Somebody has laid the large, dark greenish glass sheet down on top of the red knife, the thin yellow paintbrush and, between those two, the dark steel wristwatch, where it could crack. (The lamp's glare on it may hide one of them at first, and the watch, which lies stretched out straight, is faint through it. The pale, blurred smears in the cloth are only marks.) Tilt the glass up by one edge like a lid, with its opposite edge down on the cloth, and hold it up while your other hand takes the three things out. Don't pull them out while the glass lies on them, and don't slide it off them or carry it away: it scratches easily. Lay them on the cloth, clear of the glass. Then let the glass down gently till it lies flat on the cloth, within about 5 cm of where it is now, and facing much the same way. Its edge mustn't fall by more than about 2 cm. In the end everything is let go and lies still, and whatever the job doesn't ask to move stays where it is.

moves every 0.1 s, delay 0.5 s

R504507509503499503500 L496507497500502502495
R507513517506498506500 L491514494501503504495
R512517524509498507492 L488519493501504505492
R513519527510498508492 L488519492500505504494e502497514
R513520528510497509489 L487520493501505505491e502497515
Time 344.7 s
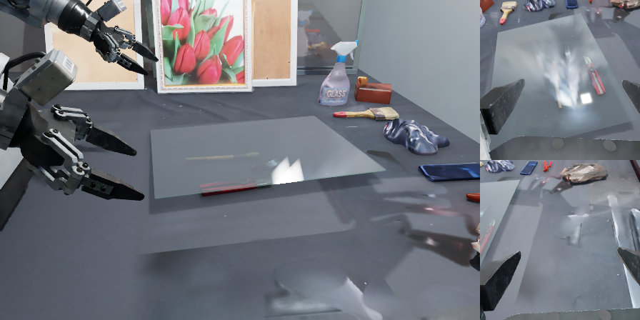C528 R473556341578558524530499405102e335480292 L455554445583556498498500400102e308480451

R514520527510497509493e531524498 L487520492501505505494
R514520527509498509492e533523497 L488519492500504505492
R514521527509497509494 L488519492500504505494
R514521527509497508492 L489518492501505504492
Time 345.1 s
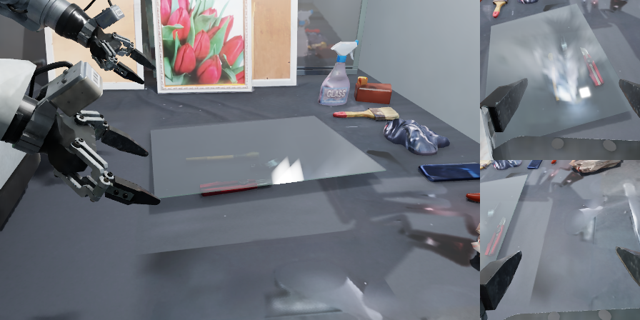C528 R475561349572562531532511406098e340486293 L452558443580560495494500400095e308479453

R514521526509497508494 L488519492501505504494
R512521528510497509492e536517499 L488519493501505505492
R513521527510498509494e539515496 L488519493501505505494
R513523525508497509492 L490518493501504504491
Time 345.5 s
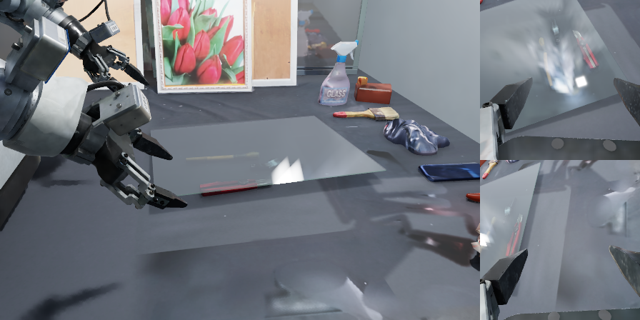C528 R479568358564565542532526409089e350495293 L447565441576564491488500401087e309478457

R512523526509497510494 L489519492500504505494
R514522527510498509492 L488519492500505505492
R514522526509498509494e543509500 L489518493501505505494
R512523527509497510492e547506497 L488519493501505505492
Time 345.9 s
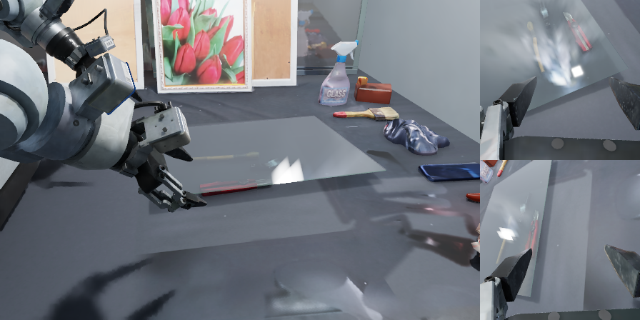C528 R485577371552565555531545417080e364504296 L442573438570570487481501402077e310479460

R513524524508496509494 L490517492501505504494
R512523526509497509492 L493511496501503502500
R512522525509498509494 L498504498
R508515515505499506500e534499500
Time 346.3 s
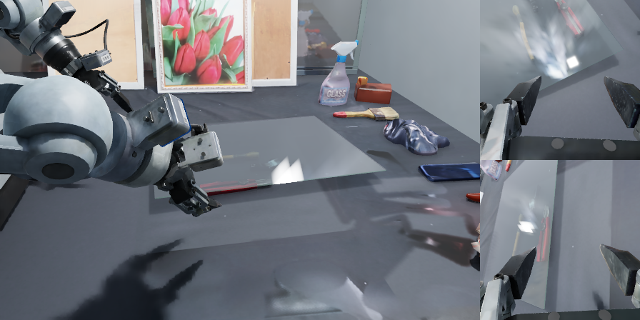C528 R489584381543563564528558424072e376509299 L438579435566573483476500403069e311480462

R507513512504499505494e533496496
R505515512504497505495
R506514514505498505500
R505511510503499504500
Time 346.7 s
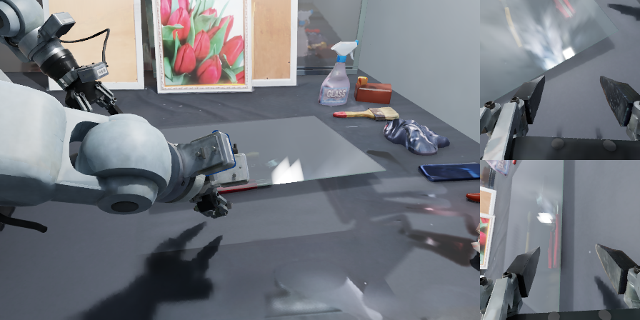C528 R494592392532558575523572434064e393512301 L435585432561577481471500404061e313481463

R504509507502499504500e522496502
R503506507503499503500e523495499
R503507504501499502500
R502508504501499502500
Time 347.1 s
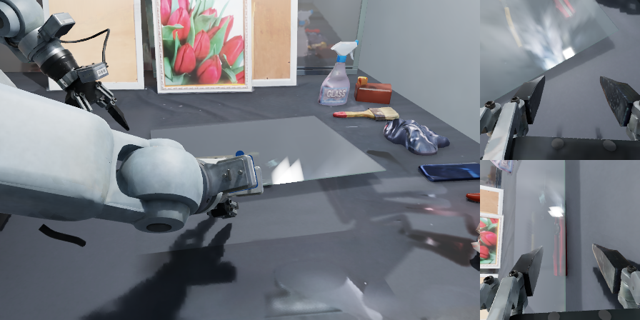C528 R497598400525553581517580442057e407512303 L434586433561577481470500404061e313481463

R502505506502499502500
R503505506502499502500e517496503
R503505505e517495501
R501504501
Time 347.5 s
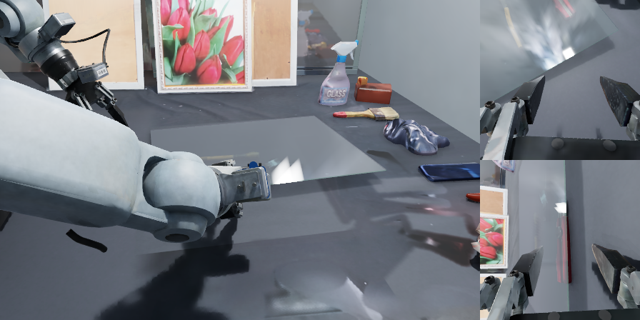C528 R498600403522551583514583446056e415511305 L435586432561577481470500405061e313481463

R500502499
R500501498
hold
hold
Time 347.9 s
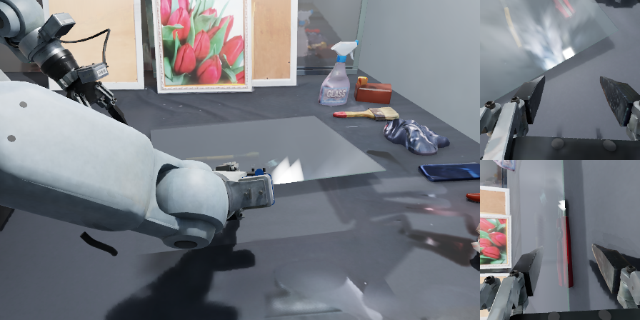C528 R499602406520549585512585449056e419511308 L435586432561577481470500405061e313481463

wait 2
R501503500
R501506500
R500505501
R499505501
R500506501e510497502
R500505501e511496500
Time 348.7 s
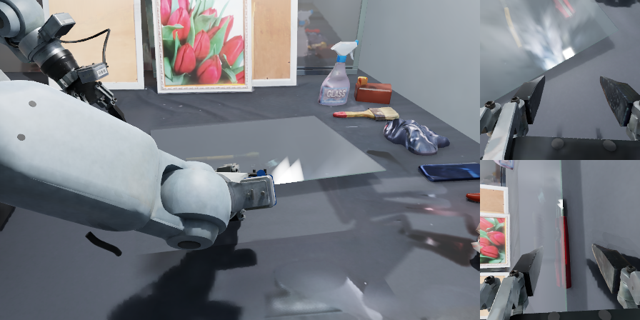C528 R499603406519549585512585448056e422510308 L435586432561577481470500405061e313481463

R499507500
R499508499
R499505501
R500506501
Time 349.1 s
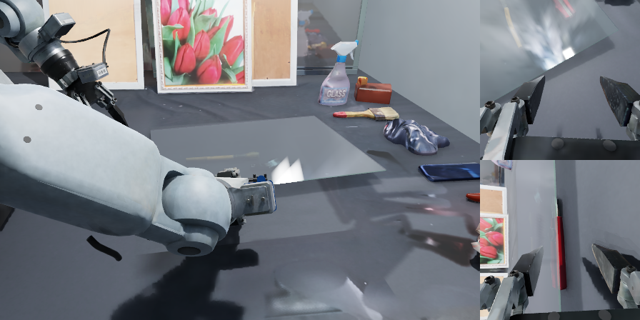C528 R500605406520549585512585448056e423510309 L435586432561577481470500405061e313481463

R499509500
R500500500500500500500
R500500500
hold
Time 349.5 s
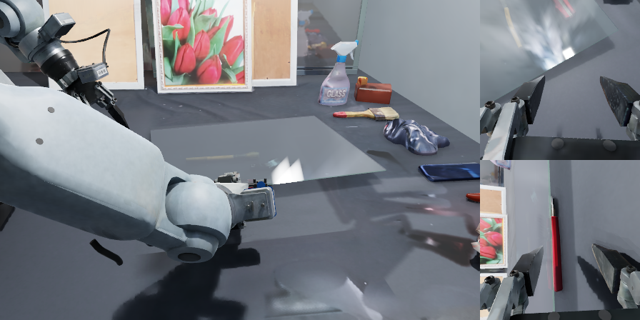C528 R500607406520549585512585449056e426509310 L435586432561577481470500405061e313481463

hold
hold
hold
hold
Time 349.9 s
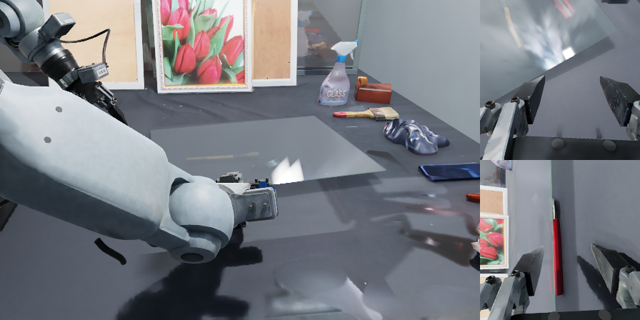C528 R501607406520548585513585449055e427509311 L435586432561577481470500405061e313481463

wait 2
R498499507
R497497514
R495496519
R494496519
R495496518
R495496518e504499503
R497496512501500501460e506498500
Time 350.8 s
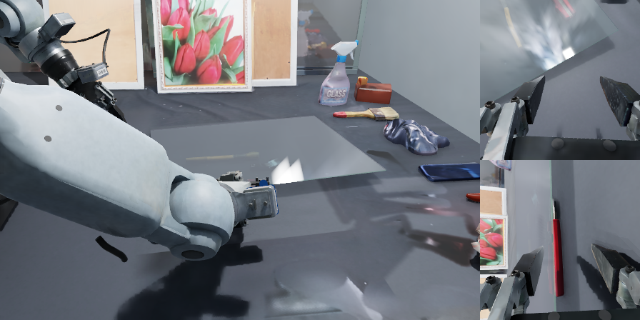C528 R501607407520549585513585449055e427509311 L435586432561577481470500405061e313481463

R497498505500498500460
R501497500500500500460
R501497499500500500473
R500491502501500500484
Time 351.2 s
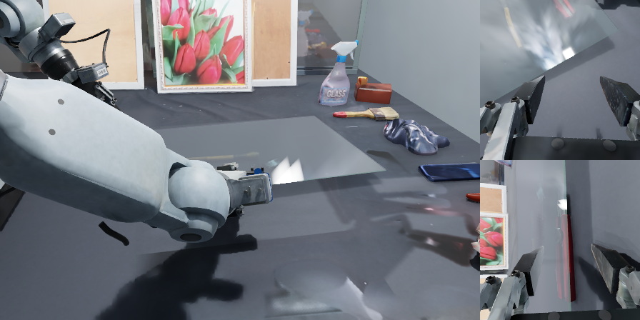C528 R499606415520549585512585449055e426510314 L435586432561577481470500405061e313481463

R500487502501500500484
R500477503501500499484e499495481
R501469505e499494477
R500460510
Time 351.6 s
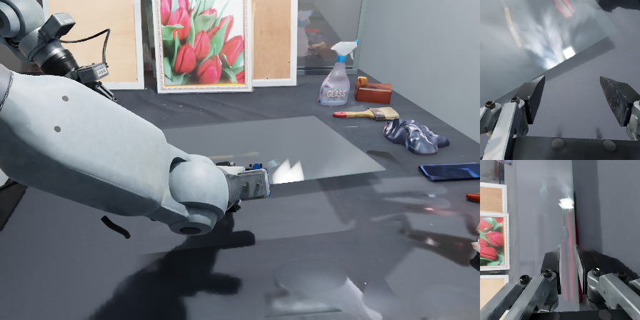C528 R498606417519549585512585448016e427509314 L435586432561577481470500405061e313481463

R499455513503499499490
R499460513504500499490
R500460515503500499488
R499457516503500500489e502493486
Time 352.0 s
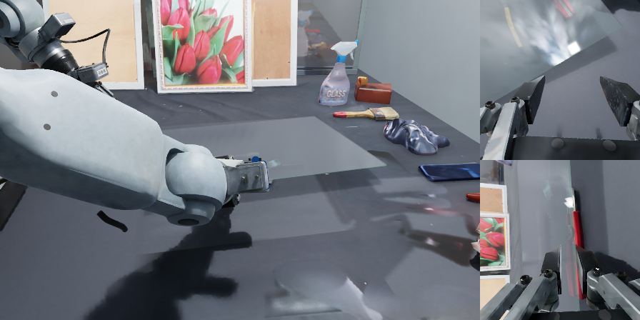C528 R498603416519550584510584447016e426509310 L435586432561577481470500405061e313481463

R500455517504499499489e506492486
R500456519503499498490
R499455520502500498492
R499455521503500499492
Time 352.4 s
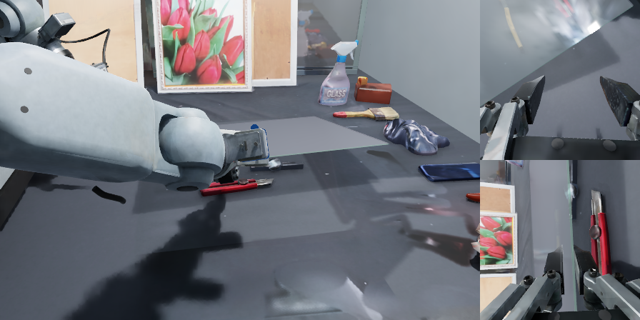C528 R497591418519551584511584447012e424507301 L435586432561577481470500405061e313481463

R498456522502499499493e509494495
R498457522500500498494e513493496
R498458523499499497495
R497458525497499497495
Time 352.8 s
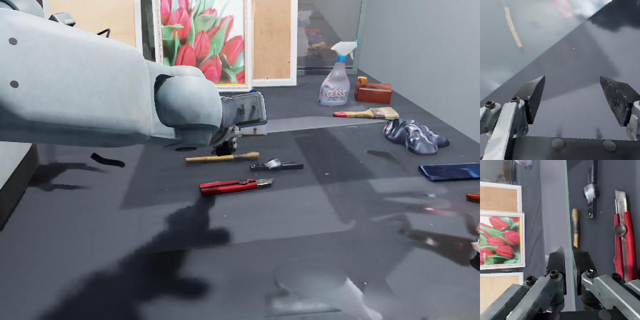C528 R496580421519551584511584446009e424505297 L435586432561577481470500405061e313481463

R497458527494499497496
R497459528494499496496
R496460529494499496496e521497517
R495462530493500497496e524496522
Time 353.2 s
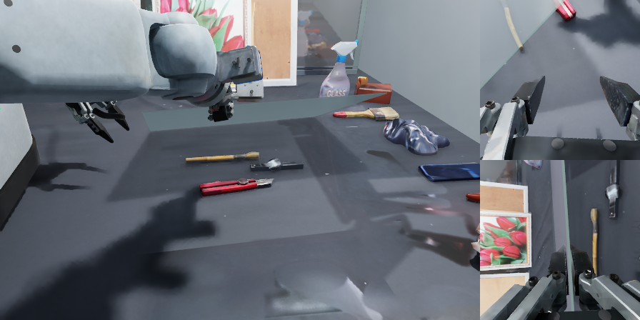C528 R495566428519554582511582444005e427504296 L435586432561577481470500405061e313481463

R495463529494499496496
R495465531494499496496
R494467531493499497496
R494469530494499497496
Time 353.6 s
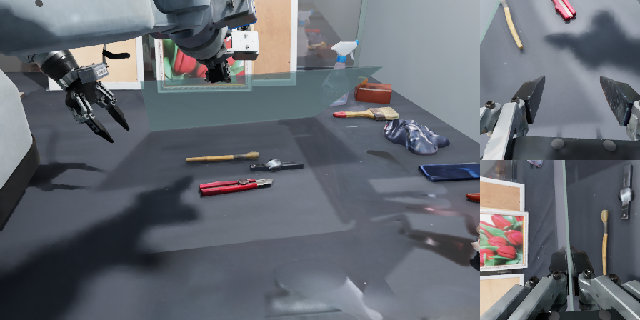C528 R494556434521561576513575436005e430504300 L435586432561577481470500405061e313481463

R494471530494499497496e526489536
R493471532492499497496e529484541
R496477526495499497496
R496480525495499497496 L511503497500497501500
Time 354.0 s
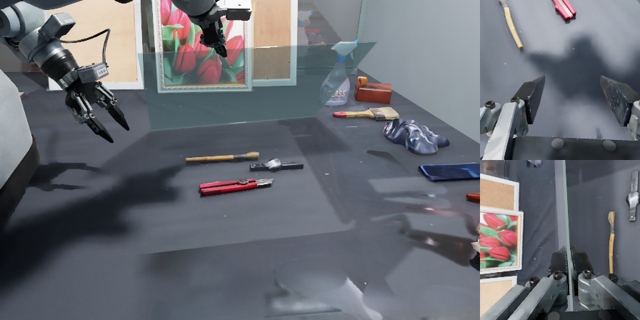C528 R492545445523571566516564425005e439503312 L435586432561577481470500405061e313481463

R496482524492500498497e524479536 L522506495500494502500
R495481528494499498497e527473535 L533506492500492502500
R496484523495499497497 L535507492500492502500
R499491512497500498497 L536507491499492502500
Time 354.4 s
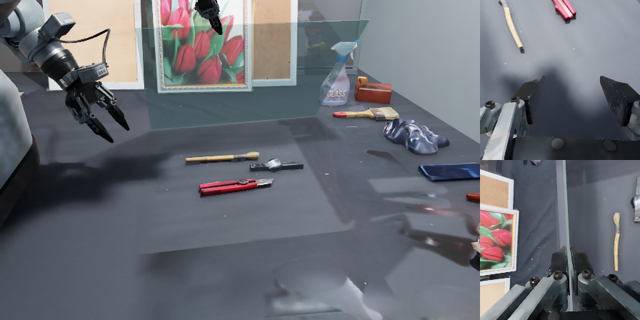C528 R489536455525578558518555418004e448499327 L435586432561577481470500405061e314482463

R500495506e517482502 L535508492500491502500
R502497502e520479494 L536507492500491502500
R502497501 L535508491500492503500e534526490
R502498500 L536508493500492503500e537524496
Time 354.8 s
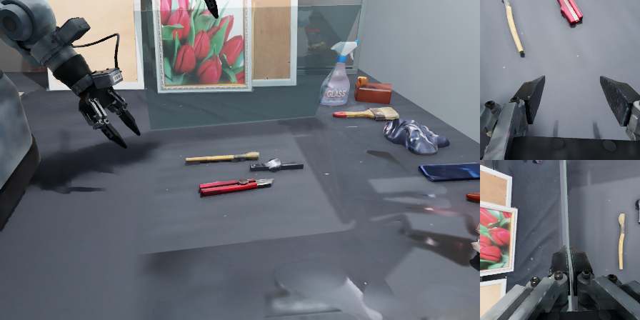C528 R487530464527582550519546413003e456492339 L443588431559579486478499402061e318490457

R502498500e512485496 L536508492500493502500
R501498501e516480495 L535508490500492502500
R501498501 L533508491500492503500
L521505494500495502500e526511503
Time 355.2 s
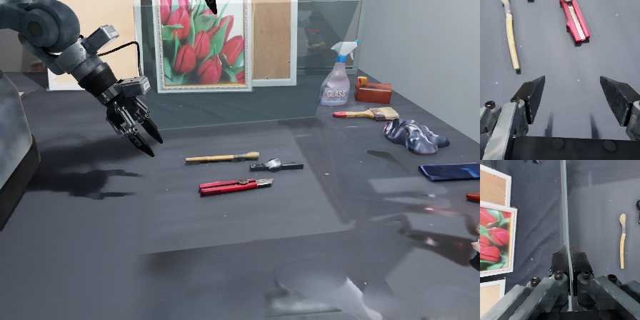C528 R486529466527583548519544413003e461486342 L456592427557582493491498400061e329501446

L519504496500496501500e524508510
Re514481497 L518506498501496502500
Re515479496 L520504493500496501500
L514503495500497501500
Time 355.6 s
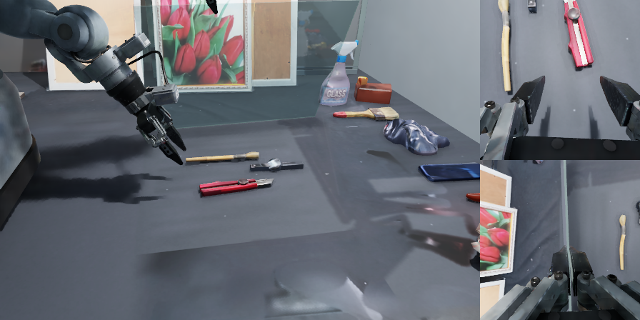C528 R487529466527583548520544413003e464482341 L470595424555584500502499400061e342509441

L510504497e516504508
L510502498500498501500e517503511
Re509486498 L510502499
Re510484498 L509501497500498500500
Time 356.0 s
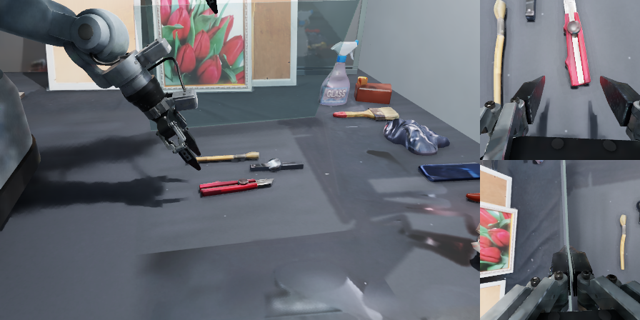C528 R487529467527583549519545413003e466480340 L477597423553585503508499400061e351513440

L507502498
L507502498500498501500e515502513
L508502499500498501500e518502518
L507500500
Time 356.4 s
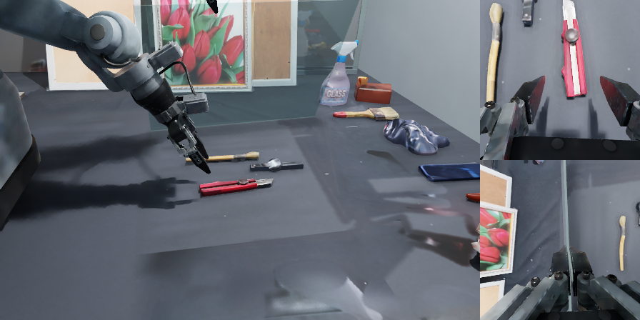C528 R487529467528583548520544413003e468478340 L481598422551586505512499401061e358515441

Re506490499 L502500498
Re505491499 Le503500505
Le503500505
hold
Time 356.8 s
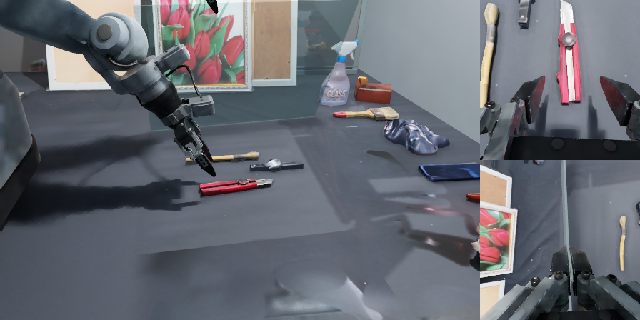C528 R487529467528583548520544413003e470475340 L484599421550586506515498401061e362515442

hold
hold
hold
hold
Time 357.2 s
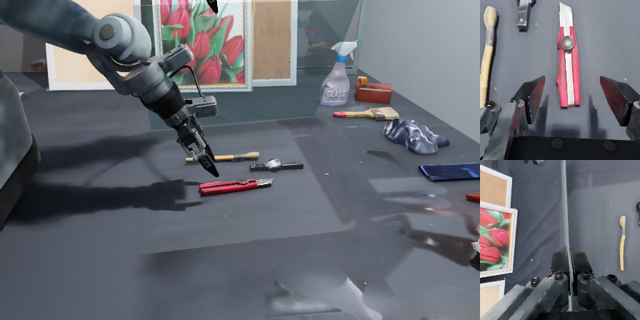C528 R487529467528583548520544413003e471472340 L485599421550586506515499401061e365516445

hold
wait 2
L505509502
L509517502
L508519502
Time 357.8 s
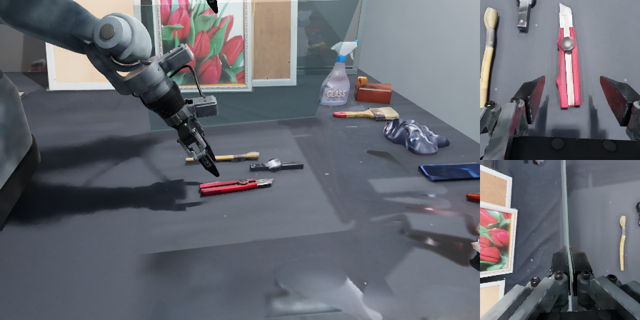C528 R487529467528583548520544413003e471472340 L486599421550586507515499401061e366516445

L503512500e516499517
L503509500e517498521
L506508503
L506509500
L504509499e515498512
L504507499e517497516
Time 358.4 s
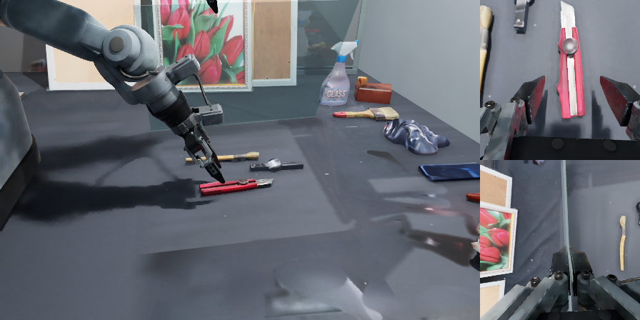C528 R487529467528583548520544413003e471472340 L488605421550586506516498401061e369516447

L504506502
L504507500
L502506499
L501503499500500500460e512497511
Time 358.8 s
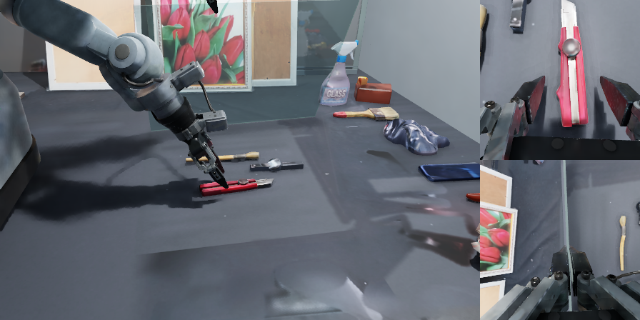C528 R487529467528583548520544413003e471472340 L490607422550586507515499401061e374515451

L500501498500500500460e512496515
L501500501501501500460
L501500499500500500467
L500500500500500500467
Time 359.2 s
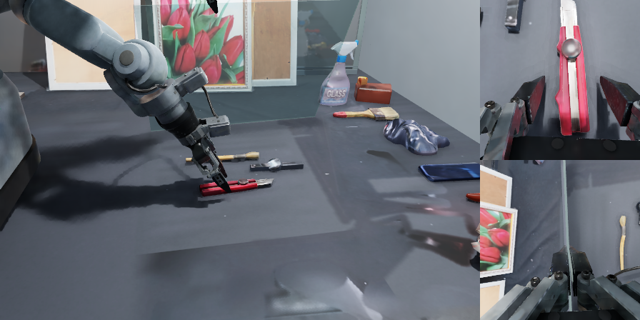C528 R487529467528583548520544413003e471472340 L491610422550586507515499401061e379515456

L499501499500500500467
L499501499
hold
hold
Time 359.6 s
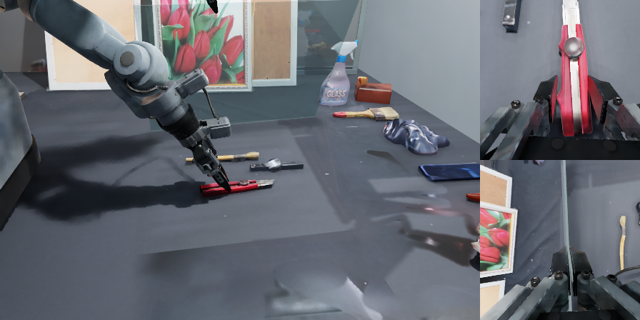C528 R487529467528583548520544413003e471472340 L492611422550586507515499401033e382514459

hold
L489485500
L478471499
L470471494499506500490
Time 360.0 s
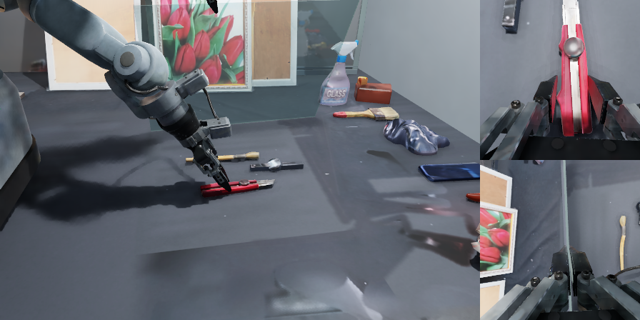C528 R487529467528583548520544413003e471472340 L492611422550586507515499401033e381514459

L468478492499512499490e481485537
L479489496499508499490e493487531
L478495493499510500490
L472496492499515500490
L464498496500517500490
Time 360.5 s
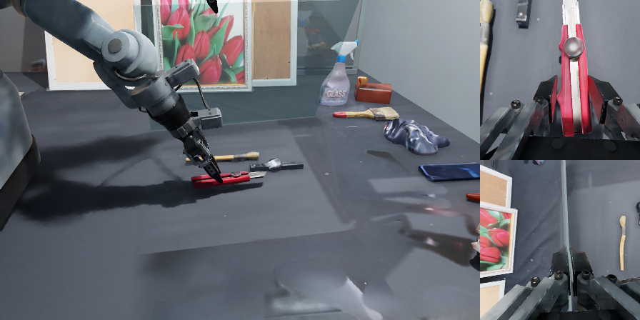C528 R487529467528583548520544413003e471472340 L486605422550586507514500401033e377512463

L461499494500517500490
L462499492500517500490e496477533
L462499493499517500490e499476532
L465498493499517500490
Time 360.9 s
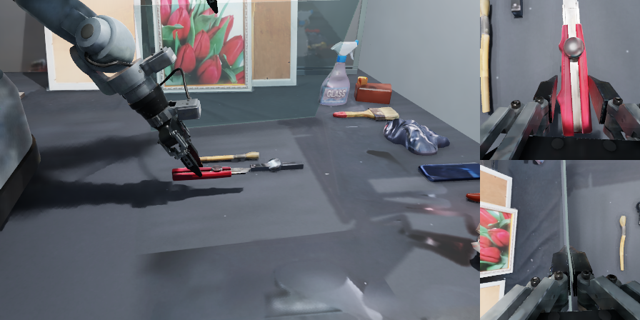C528 R487529467528583548520544413003e471472340 L477601421551586500503499400033e372508473

L465498494500516500490
L463498493500516500490
L461499493499517500490
L461500494499517500490
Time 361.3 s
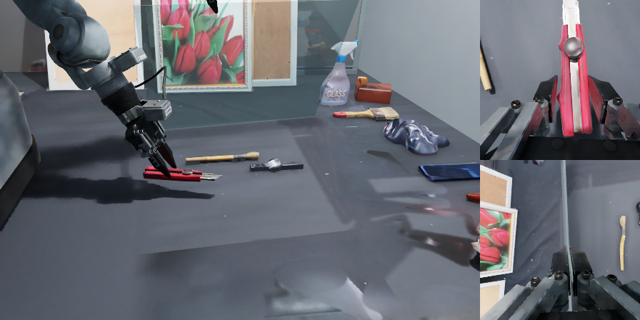C528 R487529467528583548520544413003e471472340 L461601420549586488476500403033e368498488

L462500495499517501490
L467505494499514501490
L475508496500511500490
L479510497500509500490
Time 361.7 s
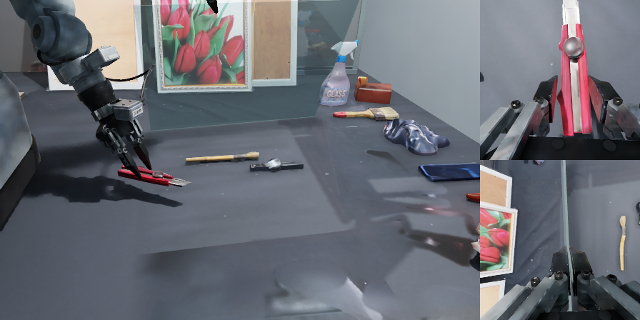C528 R487529467528583548520544413003e471472340 L447601419545586477454500411033e367490497

L486511499500504500490
L492511500
L494510498
L494509499
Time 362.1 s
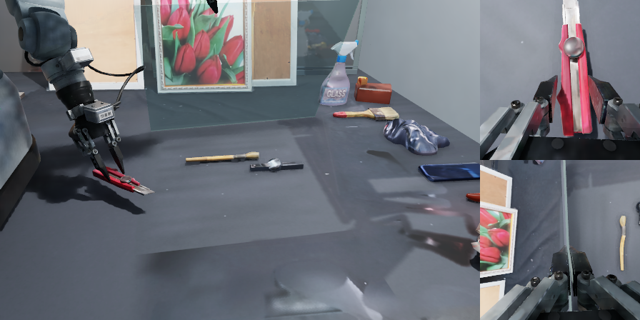C528 R487529467528583548520544413003e471472340 L433602417538586467436499423033e366483503

L495508498
L495507498
L495506498
L497505499
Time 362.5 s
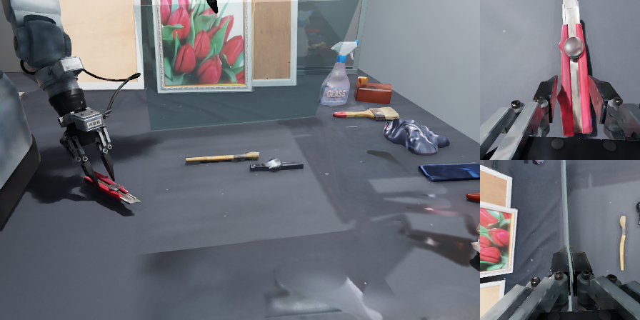C528 R487529467528583548520544413003e471472340 L428606417537586465432499427033e366483503

L498505499
L499502498500501500522
L499500498500501500522
L499499498500500500520
